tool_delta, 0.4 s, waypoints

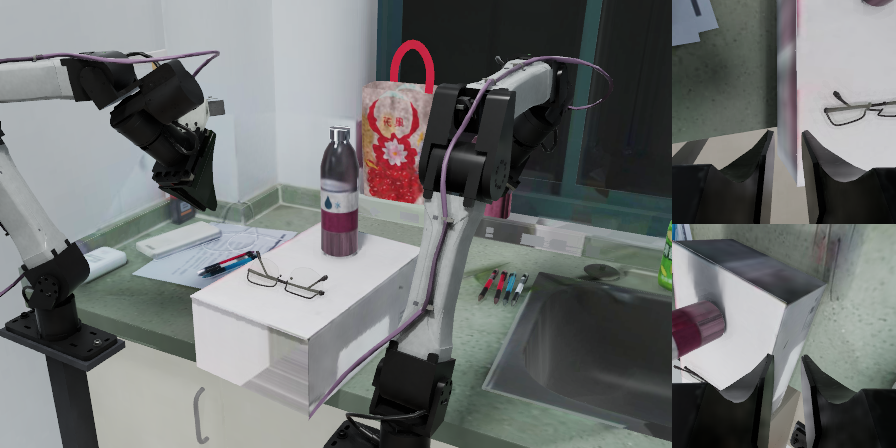R 219 388 1040, -36 78 51, 80 54 -25, 20. L -204 375 993, 51 70 49, 82 -21 -54, 20. Camera 621, 0 39 92, 100 0 0

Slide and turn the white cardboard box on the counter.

R514477600541482513485 L388586492461513463484
